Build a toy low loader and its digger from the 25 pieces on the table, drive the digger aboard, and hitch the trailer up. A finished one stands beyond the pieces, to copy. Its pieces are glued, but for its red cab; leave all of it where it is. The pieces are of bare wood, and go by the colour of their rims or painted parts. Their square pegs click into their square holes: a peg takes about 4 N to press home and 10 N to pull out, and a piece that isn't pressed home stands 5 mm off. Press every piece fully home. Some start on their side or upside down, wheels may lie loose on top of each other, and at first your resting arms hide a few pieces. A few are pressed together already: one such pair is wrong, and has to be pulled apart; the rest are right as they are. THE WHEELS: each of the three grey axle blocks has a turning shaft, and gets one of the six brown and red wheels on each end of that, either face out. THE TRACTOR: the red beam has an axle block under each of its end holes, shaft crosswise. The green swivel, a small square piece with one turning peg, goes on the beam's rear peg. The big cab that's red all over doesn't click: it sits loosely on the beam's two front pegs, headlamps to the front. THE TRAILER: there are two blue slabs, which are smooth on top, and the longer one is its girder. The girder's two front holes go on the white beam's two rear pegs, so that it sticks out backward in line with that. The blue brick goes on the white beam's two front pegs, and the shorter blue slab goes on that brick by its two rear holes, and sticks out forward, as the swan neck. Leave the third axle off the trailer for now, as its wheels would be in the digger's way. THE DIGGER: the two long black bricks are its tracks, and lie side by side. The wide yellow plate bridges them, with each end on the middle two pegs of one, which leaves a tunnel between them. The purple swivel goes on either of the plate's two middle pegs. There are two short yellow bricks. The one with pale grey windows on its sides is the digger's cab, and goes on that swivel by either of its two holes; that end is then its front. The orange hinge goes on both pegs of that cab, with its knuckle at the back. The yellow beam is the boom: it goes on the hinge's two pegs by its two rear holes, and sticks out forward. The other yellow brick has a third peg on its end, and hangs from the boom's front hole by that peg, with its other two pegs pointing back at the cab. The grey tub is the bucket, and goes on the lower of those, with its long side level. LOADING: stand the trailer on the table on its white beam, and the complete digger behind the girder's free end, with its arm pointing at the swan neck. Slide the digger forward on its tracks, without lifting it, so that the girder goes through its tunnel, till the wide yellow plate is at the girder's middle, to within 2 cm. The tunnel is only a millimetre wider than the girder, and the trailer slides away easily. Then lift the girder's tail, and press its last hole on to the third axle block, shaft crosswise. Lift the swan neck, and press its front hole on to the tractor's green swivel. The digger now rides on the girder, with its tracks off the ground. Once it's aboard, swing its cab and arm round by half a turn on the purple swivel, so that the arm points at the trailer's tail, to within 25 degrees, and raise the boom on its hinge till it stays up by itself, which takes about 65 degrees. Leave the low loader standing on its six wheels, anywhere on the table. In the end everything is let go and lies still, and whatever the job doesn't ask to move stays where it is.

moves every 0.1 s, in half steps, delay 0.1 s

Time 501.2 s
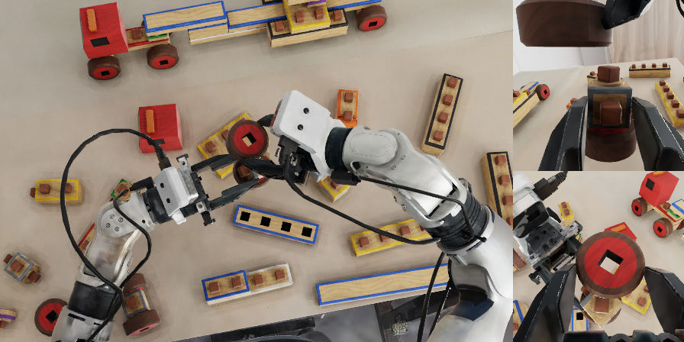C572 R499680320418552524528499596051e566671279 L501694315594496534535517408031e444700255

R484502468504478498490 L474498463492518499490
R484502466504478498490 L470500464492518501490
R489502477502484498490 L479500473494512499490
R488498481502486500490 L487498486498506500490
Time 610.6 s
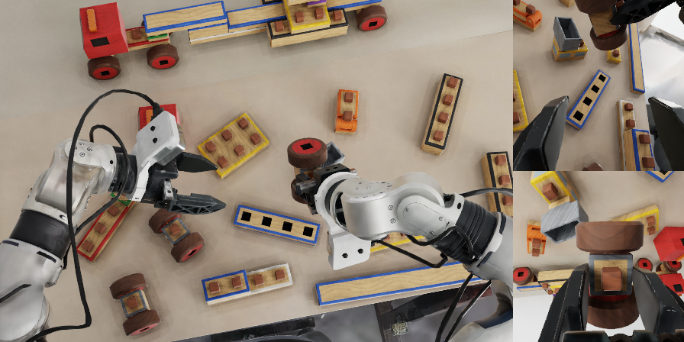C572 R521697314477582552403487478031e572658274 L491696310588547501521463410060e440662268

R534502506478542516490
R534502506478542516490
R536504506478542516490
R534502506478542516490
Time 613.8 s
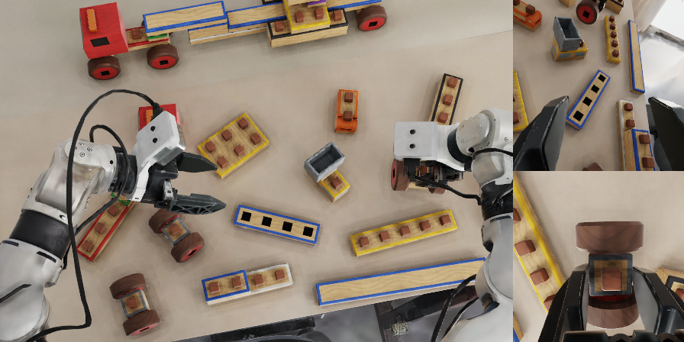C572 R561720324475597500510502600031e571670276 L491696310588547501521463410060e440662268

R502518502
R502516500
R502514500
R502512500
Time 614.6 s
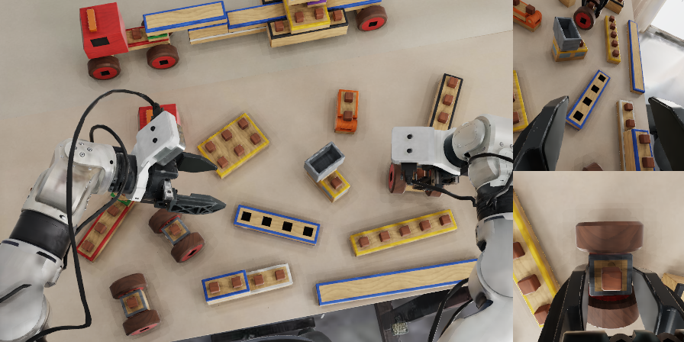C572 R562724324475597501510501600031e570672277 L491696310588547501521463410060e440662268

R500506498
R500506498
R500506498
R500506498
R500506498
R500506498
R500506496
R500506496
R500506496
R502506496
R500502498
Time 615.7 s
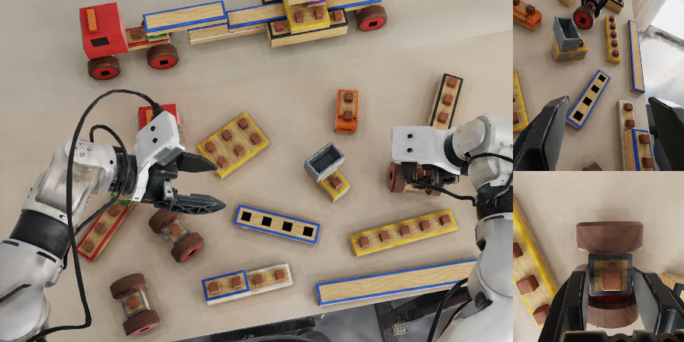C572 R562724324475597502510501599031e570672277 L491696310588547501521463410060e440662268

R498500500
R498500498500500500517
R498500500500500500517
R498500500500498500514
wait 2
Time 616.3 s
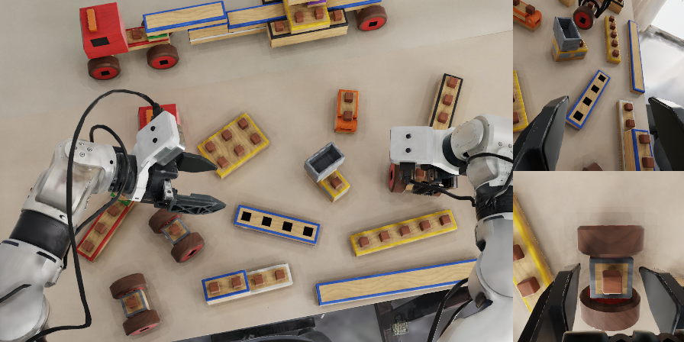C572 R561724324474597501510501600046e570672277 L491696310588547501521463410060e440662268

hold
hold
R502492500
R504482500
R506462501
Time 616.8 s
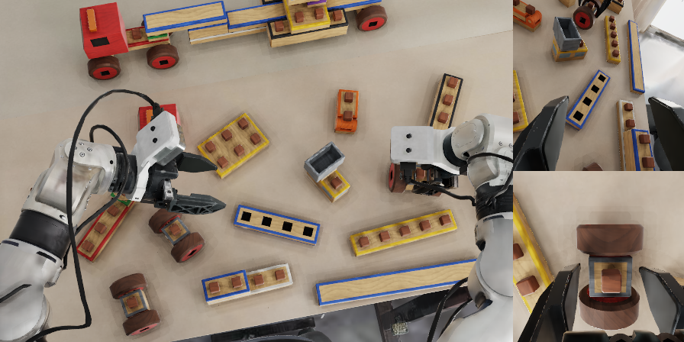C572 R561723324475597501509501600046e570671277 L491696310588547501521463410060e440662268

R510448499
R506462499
R502484496
hold
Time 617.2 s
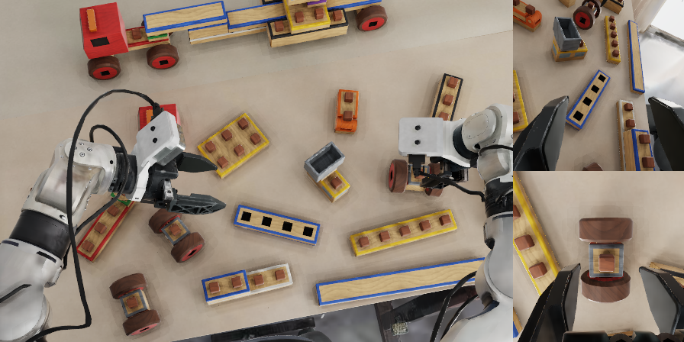C572 R562717324475597501509501600046e570668277 L491696310588547501521463410060e440662268

hold
hold
hold
hold
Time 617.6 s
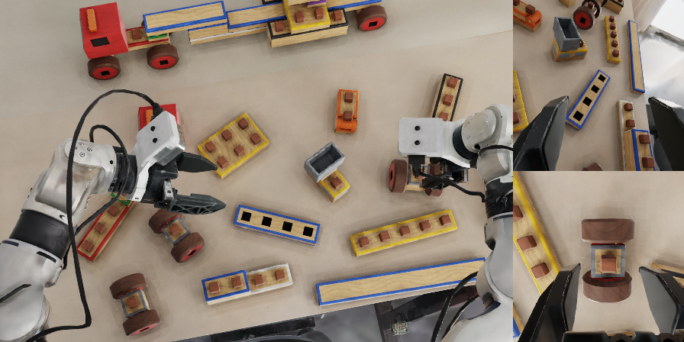C572 R562716324475597501509501600046e571668276 L491696310588547501521463410060e439662267

hold
hold
L474500499501490512500
L448500498500478522500
L432504494499472530500
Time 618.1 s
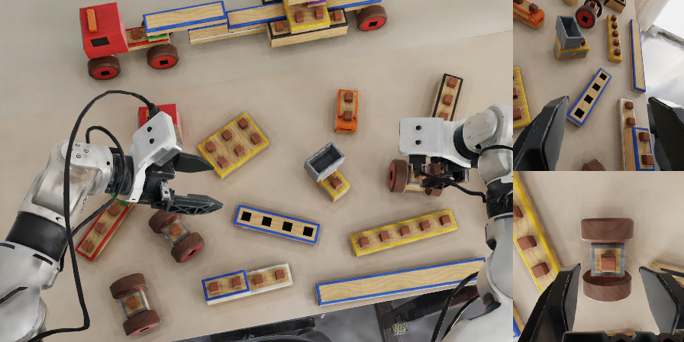C572 R563716324475597501510501600046e571668276 L486695311586551507528465411060e438661265

L431512490496472532500
L431512490496470532500
L428512492498470532500
L428512492496470532500
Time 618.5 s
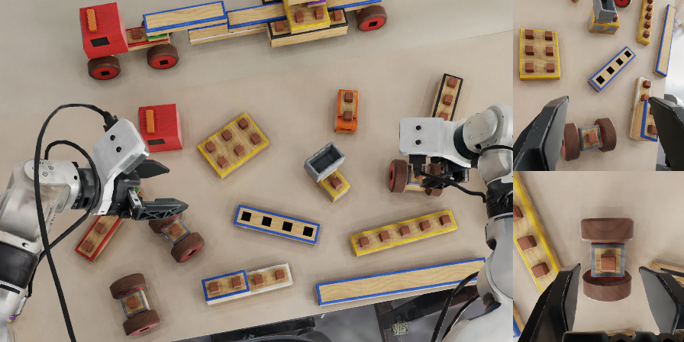C572 R563716324475597501510501600046e571668276 L474695309573565522550471418060e433656257

L426514492496470532500
L424520491496470532500
L422526491496470532500
L426542494496470532500
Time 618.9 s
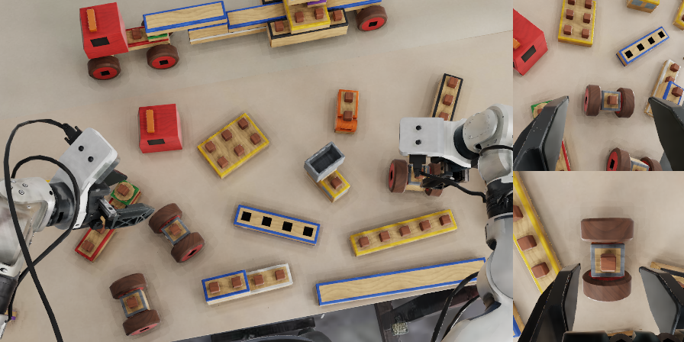C572 R563716324475597501510501600046e571668276 L461697308556576533568481429060e431654251

L426554494496470532500
L448546494498480522500
L458554493498484518500
L464566496498486516500
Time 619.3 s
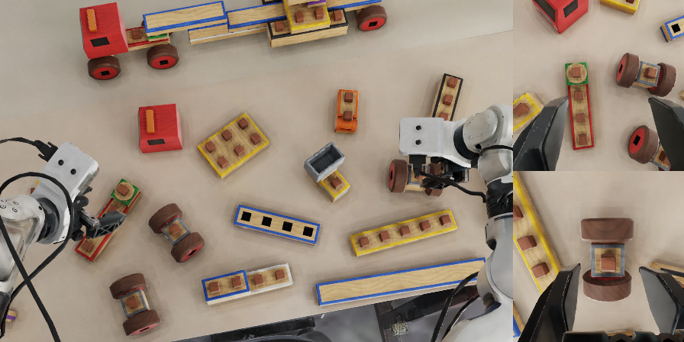C572 R563716324475597501510501600046e571668276 L451705307539584539579491440060e430655248

L468570496498488514500
L478548500501492510500
L484540500501494506500
L488540501499496506500
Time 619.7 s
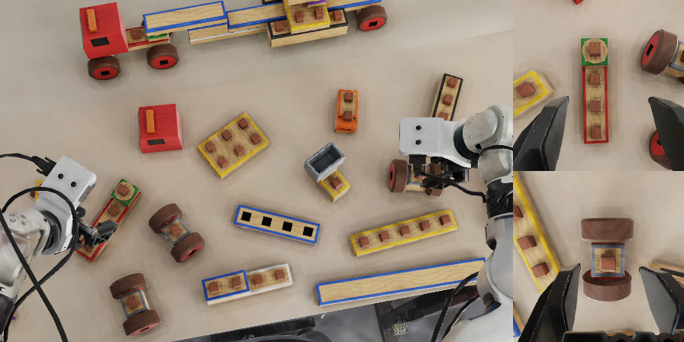C572 R563716324475597501510501600046e571668276 L447714307532586541583496445060e429657248

L486540498499496506500
L488534501500496504500
L486528500500496504500
L488524501
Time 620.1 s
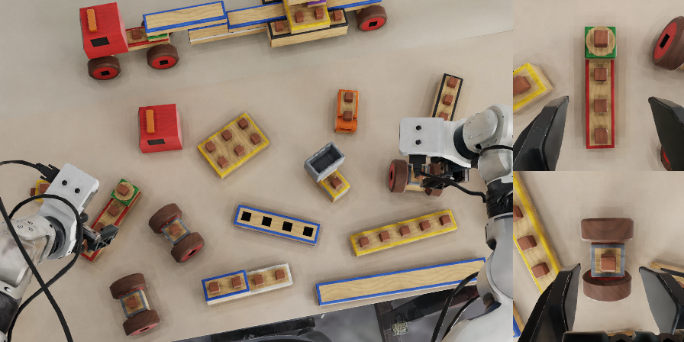C572 R563716324475597501510501600046e571668276 L445720306529586541584497446060e429659248

L490522501500496504500
L490522499
L490522499
L490520499500498504500
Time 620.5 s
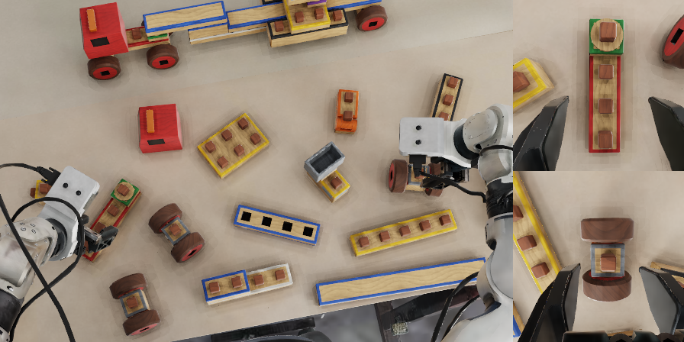C572 R563716324475597501510501600046e571668276 L445723307528587541585498447060e429660249

L490514499
L492510497
L494508497
L494508497
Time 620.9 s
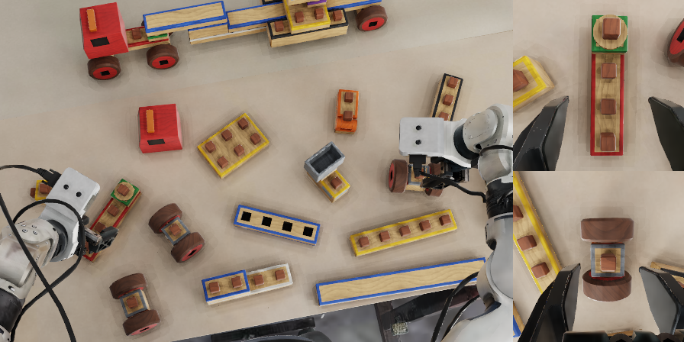C572 R563716324475597501510501600046e571668276 L444724307528586542585498447060e429660249

L494508497
L494508495
L494508495
L494506495
L494506495
L494506495
L494506497
L492506497
L494506497
L498522500
L502540502502502504500
L503544506
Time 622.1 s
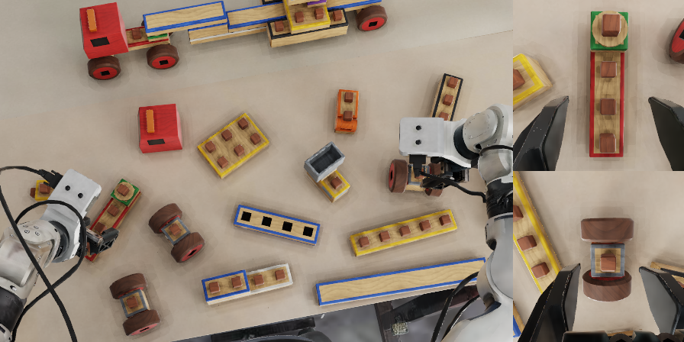C572 R563716324475597501510501600046e571668276 L445727307528587541585498447060e429661250

L501538510
L497526510
L493518505
L494510503500500502460
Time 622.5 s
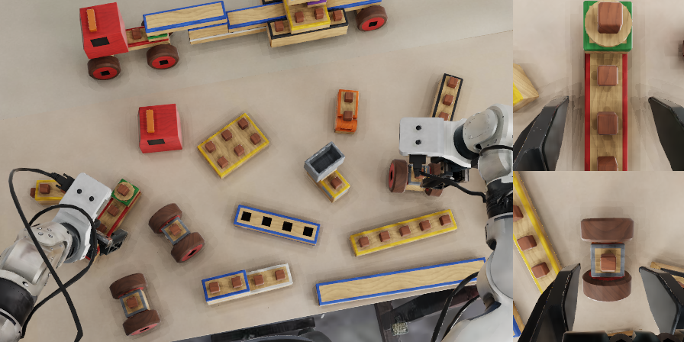C572 R563716324475597501510501600046e571668276 L446732308528586542584499446060e429664252

L494508499500500502460
L494506499500500502460
L494504497500500502471
L494506497498500502471
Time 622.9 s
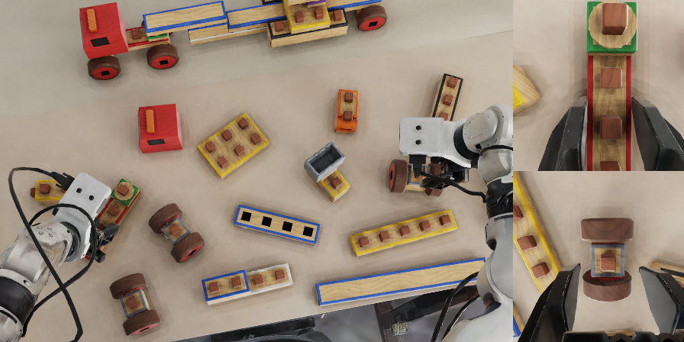C572 R563716324475597501510501600046e571668276 L446732308528586543584499446031e429664253

L494506497498500502471
L494498497
L494490497
L496464498
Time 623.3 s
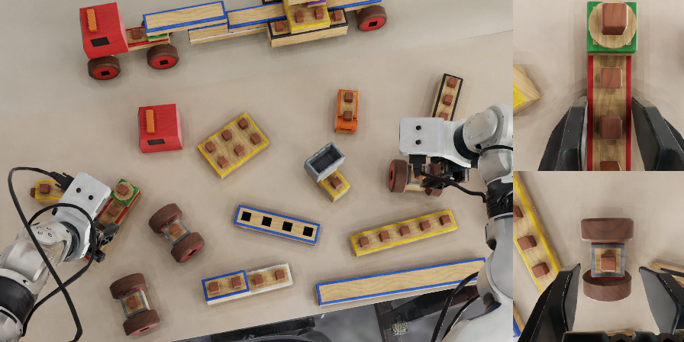C572 R563716324475597501510501600046e571668276 L445731308527586542585500447031e429663252

L498442498
L500456496
L503482494
L502500496
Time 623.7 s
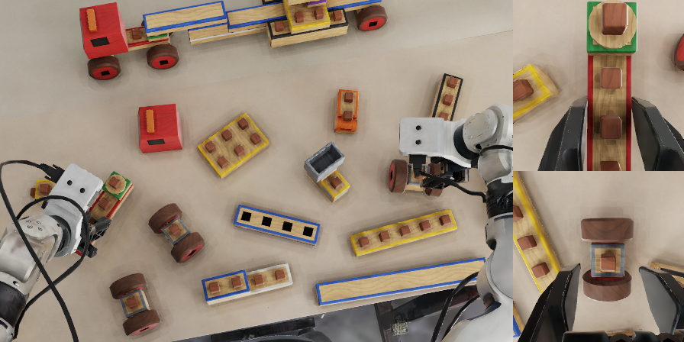C572 R563716324475597501510501600046e571668276 L445724308526587542585500447031e429660251

hold
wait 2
L525462495500506500490
L549426490500514500490
L571428480500520500490
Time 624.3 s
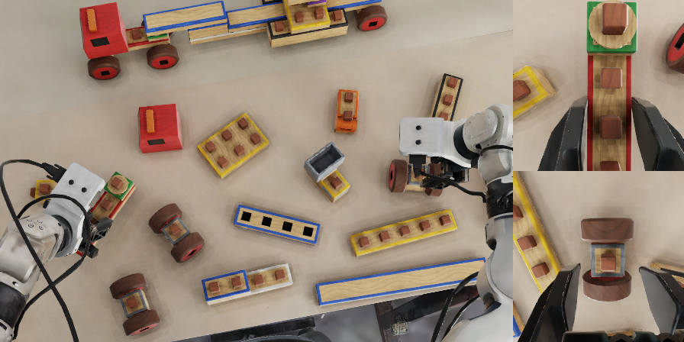C572 R563716324475597501510501600046e571668276 L449717308528586543583501444031e429659250

L573456474496520500490
L573474474496520500490
L575486478498522500490
L579498477498522500490
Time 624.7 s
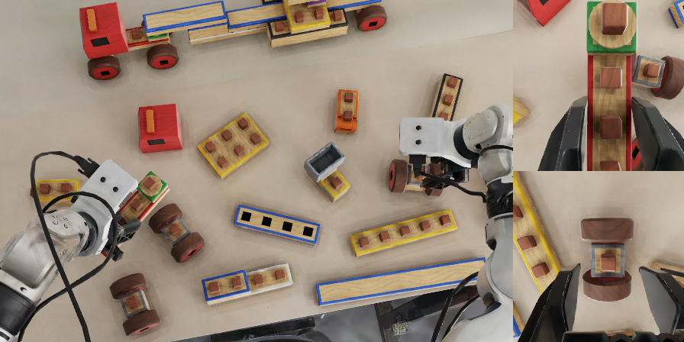C572 R563716324475597501510501600046e571668276 L462711304534586537575499434031e430655251

L575504478498520500490
L554502486498514500490
L541508491500512500490
L533516492500510500490
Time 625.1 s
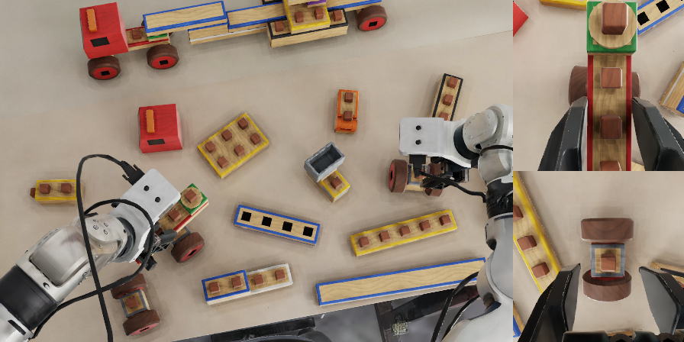C572 R563716324475597501510501600046e571668276 L472712301537587532568498426031e432655255

L533518494500510500490
L529516495500508500490
L523514495
L517512494500504500490
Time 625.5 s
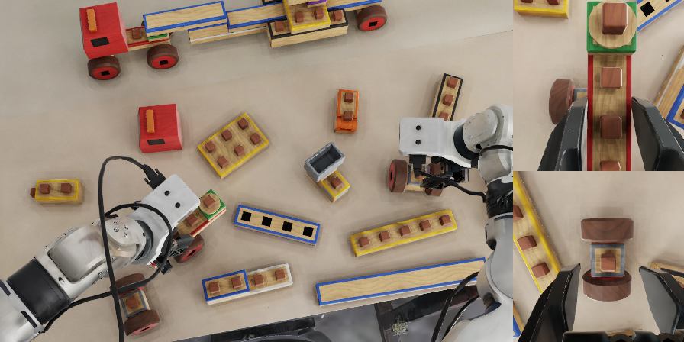C572 R563716324475597501510501600046e571668276 L478714300539587530564498423031e433656258

L515512496
L515512496500504500490
L515512496500504500490
L513512495
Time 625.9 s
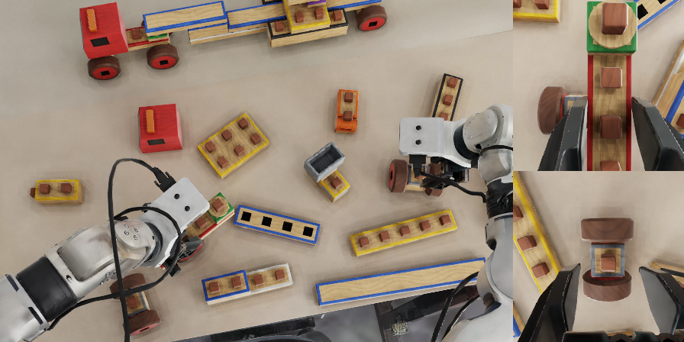C572 R563716324475597501510501600046e571668276 L480716300540587530562498422031e434657259

L508508497
L504506496
L502504496
L502504498
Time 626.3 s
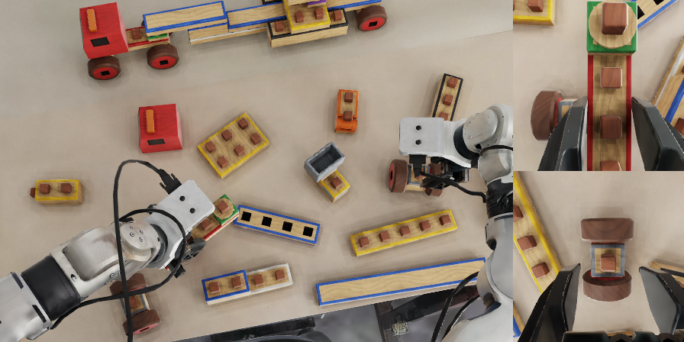C572 R563716324475597501510501600046e571668276 L481716300540587530562499421031e434658260

L500504498
L500504498
L500504498
L500504498
L500504498
L500504498
L500504498
L500504498
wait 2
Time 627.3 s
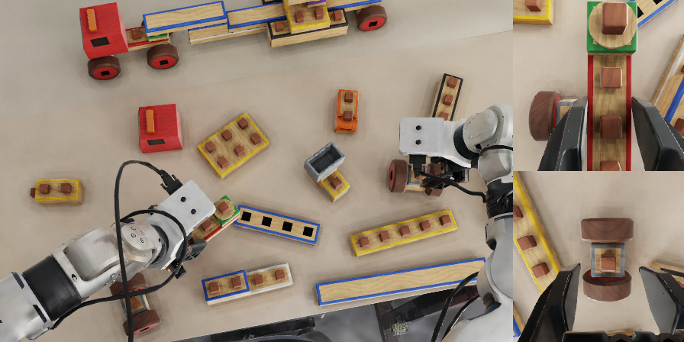C572 R563716324475597501510501600046e571668276 L481717299540587530562498421031e434658260

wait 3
L500500520
L500500534
L496498536
L492496535502496502490
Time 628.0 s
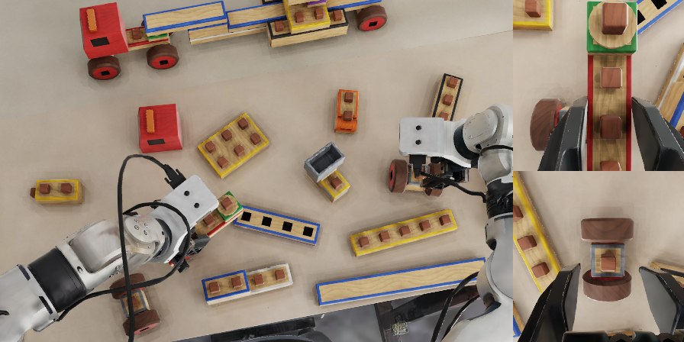C572 R563716324475597501510501600046e571668276 L482717303541587529561497421031e436658262

L494496532
L497496530502496500490
L495496528
L495496526
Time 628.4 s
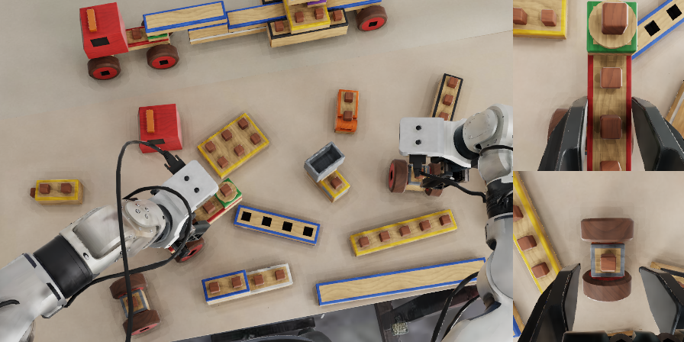C572 R563716324475597501510501600046e571668276 L482717307540587529563497422031e437659265

L496498522
L496500522502498502490
L498502516
L497504510
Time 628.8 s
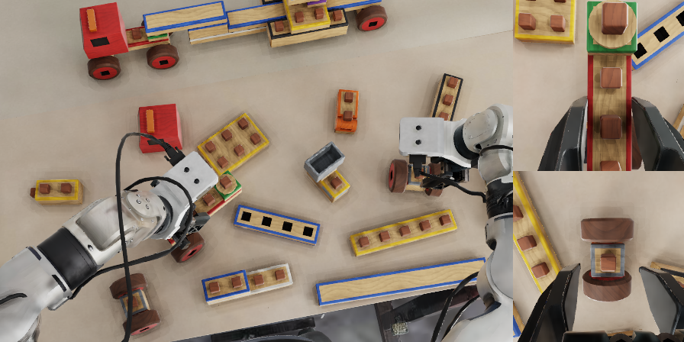C572 R563716324475597501510501600046e571668276 L482718309540587529563497422031e439659266

L495502507
L497500506
L497496506
L497496506
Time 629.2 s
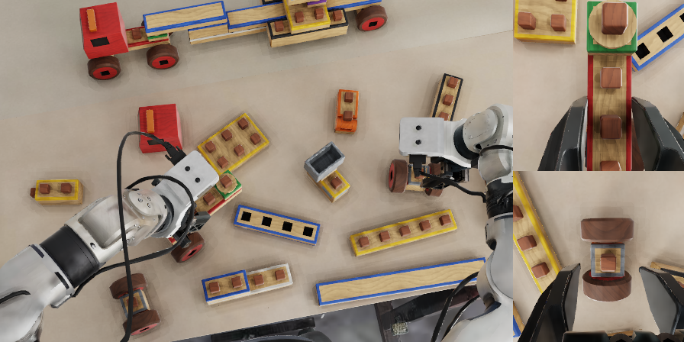C572 R563716324475597501510501600046e571668276 L482719310539587529563497423031e439659266

L498496504
L497496506
L497496506
L497496506
L497496506
L497496506
L497496506
L497496506
L498496504
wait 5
L500500500500498498490
L500502502
L502502500
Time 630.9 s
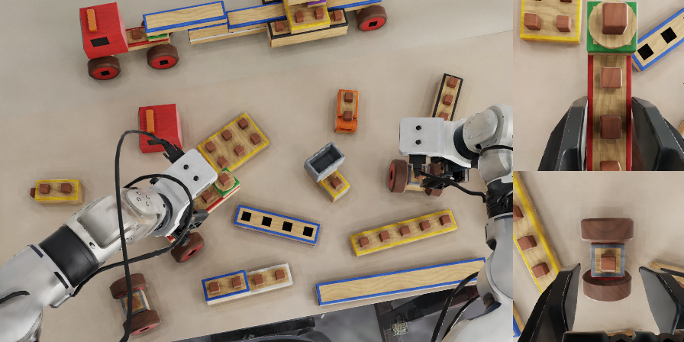C572 R563716324475597501510501600046e571668276 L481718310539587530564498423031e439659266

L502504500
L502506500
L502508498
L502508500
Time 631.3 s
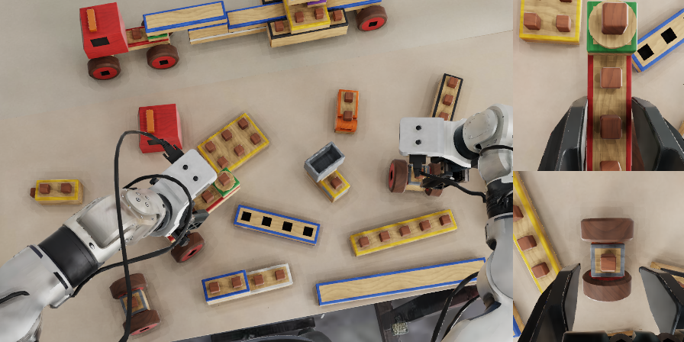C572 R563716324475597501510501600046e571668276 L482719310540587530564497423031e439660266

L502510500
L500508500
L500506500
hold
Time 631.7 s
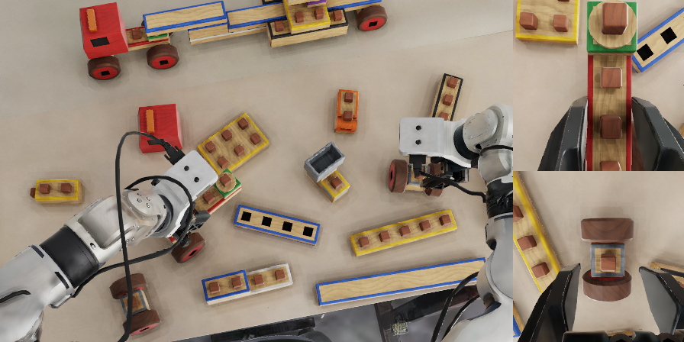C572 R563716324475597501510501600046e571668276 L482720310540587530563497423031e439660266

L498504500
L498504500
L498504500
L498504500
L498504500
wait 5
L500502500
L500506500
L500508498
L498508498
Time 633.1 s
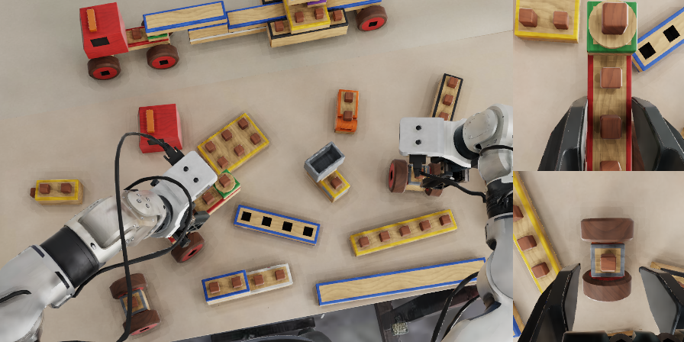C572 R563716324475597501510501600046e571668276 L482720310540586530564497423031e439661267

L496512496498500502490
L495514493
L495516491496500504490
L495518491496500504490
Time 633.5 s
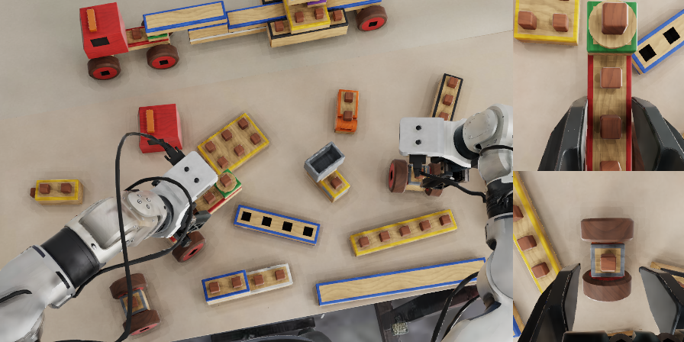C572 R563716324475597501510501600046e571668276 L482721310541586530564497423031e439661267

L493518489496500504490
L495514491
L493514491496500504490
L493512491496500504490
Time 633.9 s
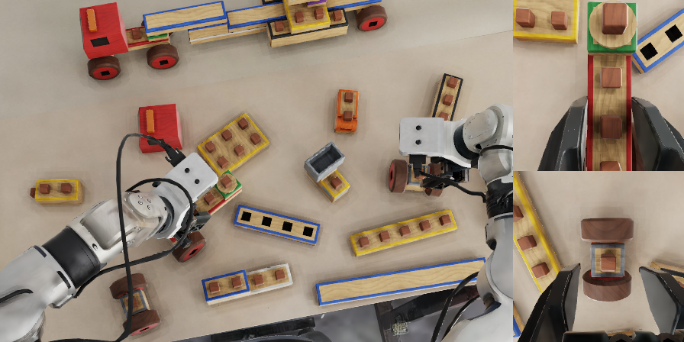C572 R563716324475597501510501600046e571668276 L482722310541586530563497423031e439661267

L493512491494498503490
L493512491494498503490
L493512491496498504490
L493512491
L493510491
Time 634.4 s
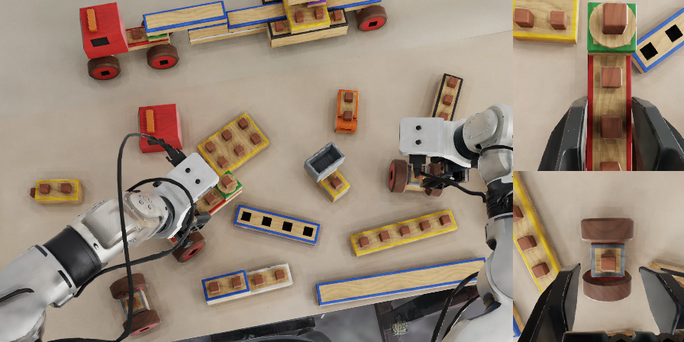C572 R563716324475597501510501600046e571668276 L482722310540586530563498423031e439661267

L493510491496498504490
L493510491496498504490
L491510491496500504490
L493510491
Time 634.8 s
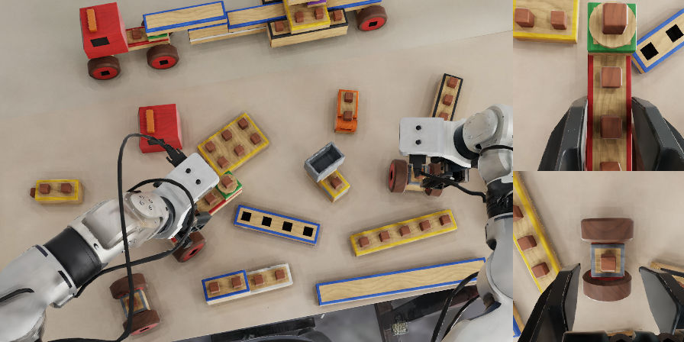C572 R563716324475597501510501600046e571668276 L482722310540586530564498423031e439661267

L493510491494500503490
L496492496498500502490
L500472500500500500490
L502458500
L508448501
L506466499
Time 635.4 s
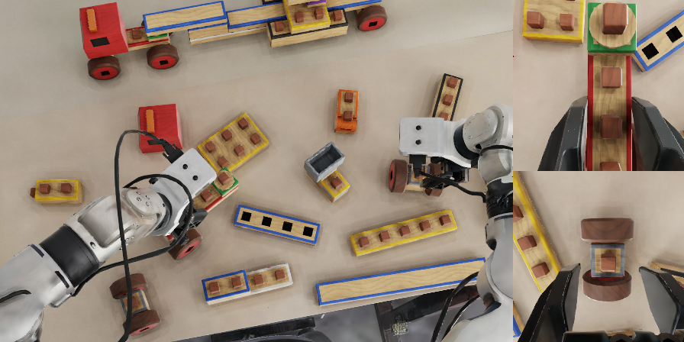C572 R563716324475597501510501600046e571668276 L481717311539587531564499423031e439659266

L504484496
L504494496
L504492498
L504492498
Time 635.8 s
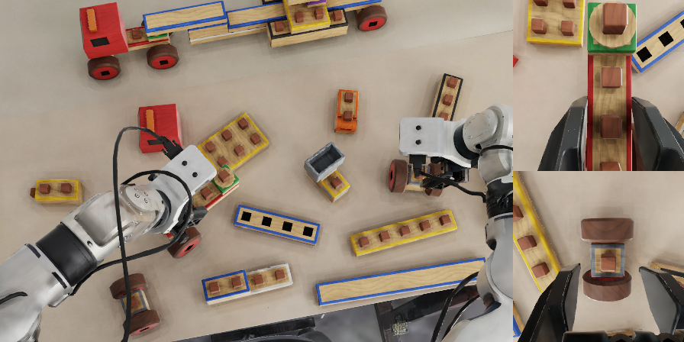C572 R563716324475597501510501600046e571668276 L481716310539587530564498423031e439658266

L504492498
L504492500
L504492500
L504492500
L504492500
L504494500
L504492500
L504492500
L488462479502504498490
L472430459502508498490
L464428442500514498490
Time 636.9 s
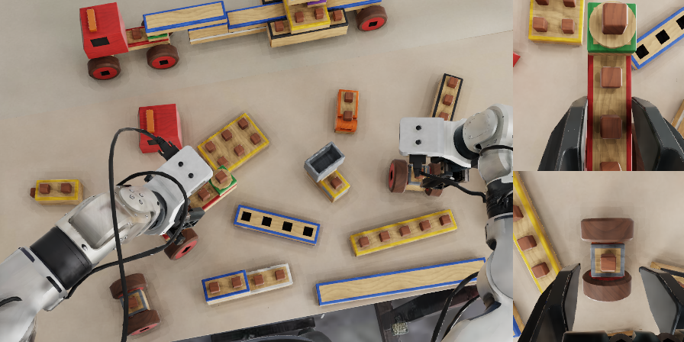C572 R563716324475597501510501600046e571668276 L478710308539586532564499423031e437656262

L469450434498518498490
L468468442498516500490
L465478440500516500490
L461484437500516500490
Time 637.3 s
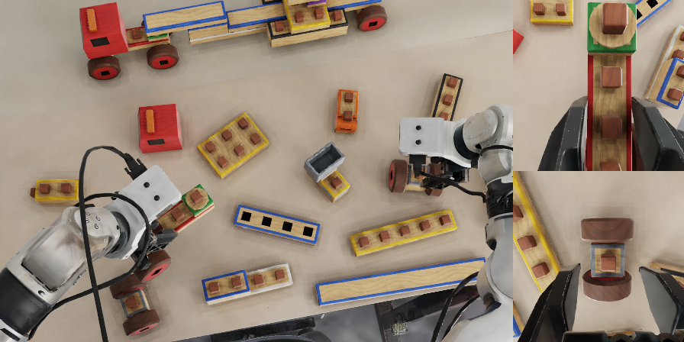C572 R563716324475597501510501600046e571668276 L471702297543586527558497418031e431652249

L461490439502516500490
L465498440502518500490
L461508437502518500490
L461516439500516500490
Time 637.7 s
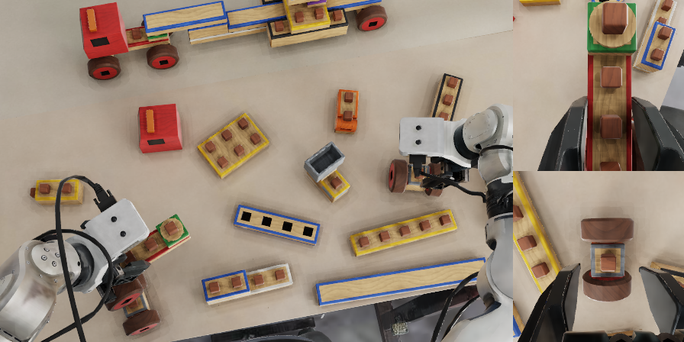C572 R563716324475597501510501600046e571668276 L463701287546585526552498415031e428653236

L464528442498518500490
L466538444498518500490
L468540448498516500490
L482528466498512500490
